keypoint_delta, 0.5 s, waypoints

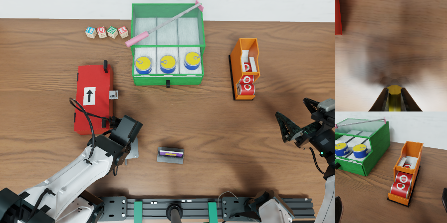R 357 549 195, -42 28 87, 90 -1 44, 94. L -128 763 126, -3 97 23, 100 1 8, 13. Camera 785, 2 95 32, 100 -3 0

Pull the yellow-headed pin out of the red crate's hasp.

R500500500504500502496500498 L500506503487500494513500496
